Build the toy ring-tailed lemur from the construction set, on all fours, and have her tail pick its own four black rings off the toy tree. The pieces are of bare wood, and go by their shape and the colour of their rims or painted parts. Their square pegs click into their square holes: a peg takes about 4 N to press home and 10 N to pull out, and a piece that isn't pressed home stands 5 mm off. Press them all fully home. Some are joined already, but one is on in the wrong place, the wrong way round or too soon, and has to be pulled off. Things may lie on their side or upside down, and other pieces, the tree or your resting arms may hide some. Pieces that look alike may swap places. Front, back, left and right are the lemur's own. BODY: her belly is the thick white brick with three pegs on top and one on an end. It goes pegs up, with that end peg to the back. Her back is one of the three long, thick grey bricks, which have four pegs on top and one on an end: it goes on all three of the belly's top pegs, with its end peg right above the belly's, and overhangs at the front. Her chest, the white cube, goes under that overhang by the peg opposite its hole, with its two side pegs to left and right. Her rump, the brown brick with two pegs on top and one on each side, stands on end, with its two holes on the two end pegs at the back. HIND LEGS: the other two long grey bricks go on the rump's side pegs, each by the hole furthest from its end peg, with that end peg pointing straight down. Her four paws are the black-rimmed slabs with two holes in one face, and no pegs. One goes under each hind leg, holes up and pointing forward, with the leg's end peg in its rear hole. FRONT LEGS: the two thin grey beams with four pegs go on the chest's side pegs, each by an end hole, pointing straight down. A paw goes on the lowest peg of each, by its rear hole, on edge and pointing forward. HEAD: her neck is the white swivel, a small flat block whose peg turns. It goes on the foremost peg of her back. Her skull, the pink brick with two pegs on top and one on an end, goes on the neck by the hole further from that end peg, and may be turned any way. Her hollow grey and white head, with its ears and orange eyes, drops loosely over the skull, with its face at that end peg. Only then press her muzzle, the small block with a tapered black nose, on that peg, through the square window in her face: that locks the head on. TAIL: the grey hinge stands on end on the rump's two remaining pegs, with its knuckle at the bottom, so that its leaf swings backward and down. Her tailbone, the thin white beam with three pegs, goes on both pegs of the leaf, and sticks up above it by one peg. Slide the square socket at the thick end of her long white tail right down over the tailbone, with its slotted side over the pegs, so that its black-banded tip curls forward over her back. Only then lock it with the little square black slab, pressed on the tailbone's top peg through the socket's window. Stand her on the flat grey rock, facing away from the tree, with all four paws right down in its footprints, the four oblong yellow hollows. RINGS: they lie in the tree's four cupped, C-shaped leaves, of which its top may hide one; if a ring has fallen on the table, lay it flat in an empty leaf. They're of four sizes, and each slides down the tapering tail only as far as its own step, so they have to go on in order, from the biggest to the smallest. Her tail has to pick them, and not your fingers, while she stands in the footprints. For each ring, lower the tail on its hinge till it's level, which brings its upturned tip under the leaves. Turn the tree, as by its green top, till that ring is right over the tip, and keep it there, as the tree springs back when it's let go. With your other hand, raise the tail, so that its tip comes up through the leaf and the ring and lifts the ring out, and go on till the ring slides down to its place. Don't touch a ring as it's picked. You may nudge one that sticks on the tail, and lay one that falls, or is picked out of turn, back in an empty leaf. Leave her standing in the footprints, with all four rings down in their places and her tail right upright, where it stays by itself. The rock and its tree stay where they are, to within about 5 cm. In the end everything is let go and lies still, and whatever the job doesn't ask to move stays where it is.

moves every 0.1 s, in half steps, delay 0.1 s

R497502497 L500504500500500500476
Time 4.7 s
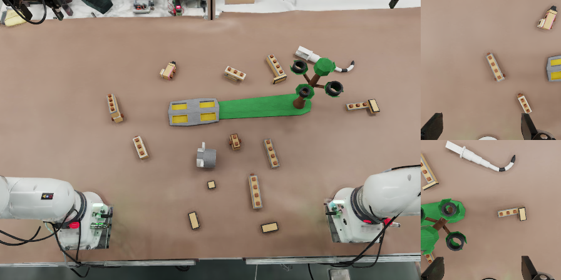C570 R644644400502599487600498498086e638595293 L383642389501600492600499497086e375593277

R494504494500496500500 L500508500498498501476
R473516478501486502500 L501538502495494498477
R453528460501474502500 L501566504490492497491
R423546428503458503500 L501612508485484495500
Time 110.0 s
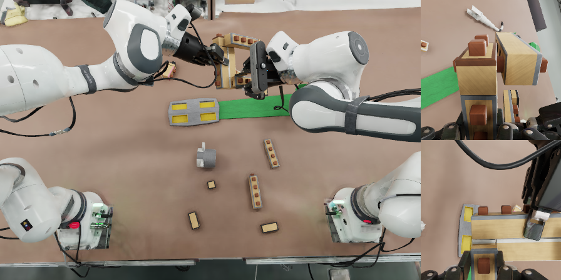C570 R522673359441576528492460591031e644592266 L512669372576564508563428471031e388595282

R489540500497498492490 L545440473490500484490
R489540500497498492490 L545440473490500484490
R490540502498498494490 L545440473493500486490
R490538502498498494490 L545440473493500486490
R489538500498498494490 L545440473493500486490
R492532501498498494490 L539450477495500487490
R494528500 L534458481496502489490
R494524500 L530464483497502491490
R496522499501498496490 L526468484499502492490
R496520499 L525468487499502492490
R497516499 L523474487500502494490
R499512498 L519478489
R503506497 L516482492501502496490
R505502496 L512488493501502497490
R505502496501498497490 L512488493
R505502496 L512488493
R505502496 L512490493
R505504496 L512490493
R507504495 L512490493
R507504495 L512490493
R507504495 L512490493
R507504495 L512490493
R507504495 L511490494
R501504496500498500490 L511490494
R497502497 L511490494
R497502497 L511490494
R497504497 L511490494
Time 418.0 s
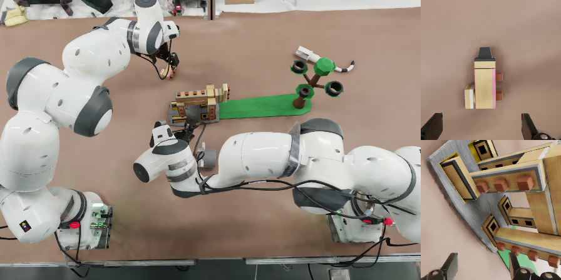C570 R485742348540563567533423554060e563644283 L448741423500600500593500464086e418626316

L503506508
L503506508
L503506508
L503506508
L503506508
L503506508
L502506506
L501506504
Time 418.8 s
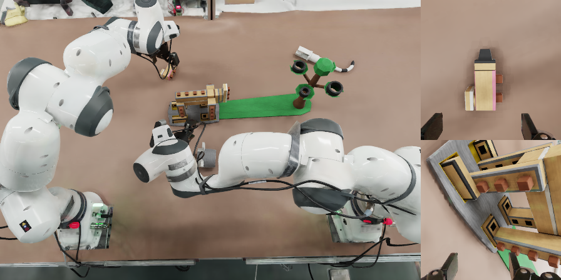C570 R485742348540563567533423554060e563644283 L448742424500600500593500464086e418626317

hold
hold
hold
hold
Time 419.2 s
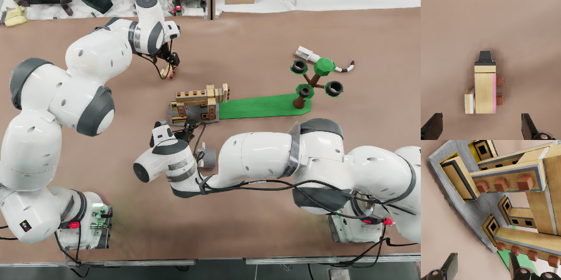C570 R485742348540563567533423554060e563644283 L448742424500600500593500464086e419627317

hold
L499522498
L497548499
L496546501
L496556506
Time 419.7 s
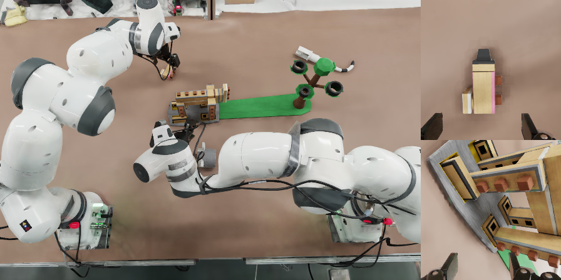C570 R485742348540563567533423554060e563644283 L448745423500600499593500464086e419628318

L497554510
L499550509
L499534509
L501528508
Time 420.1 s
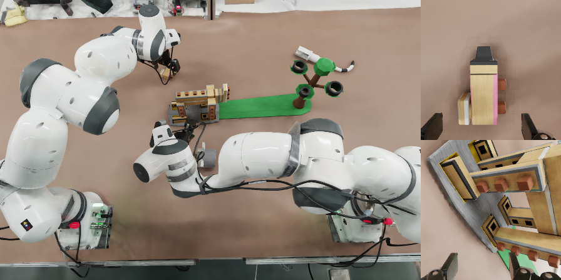C570 R485742348540563567533423554060e563644283 L447753423499600498593500464086e420632320

L501522508
L501520508
L501522508
L501516508
